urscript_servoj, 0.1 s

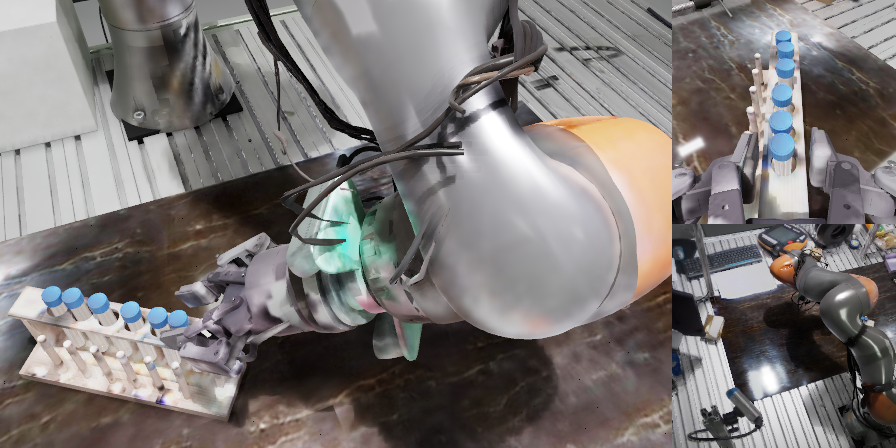R joints 14 63 -2 -58 -33 102 144, 519 -92 114, -48 -66 -57, -81 59 0, 38. Camera 866 -88 607, -60 27 -75, 41 91 0
servoj([0.2397, 1.1010, -0.0343, -1.0147, -0.5700, 1.7856, 2.5064])
rq_move(130)

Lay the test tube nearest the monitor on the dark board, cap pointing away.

servoj([0.2377, 1.1011, -0.0409, -1.0262, -0.5694, 1.7708, 2.5065])
rq_move(131)
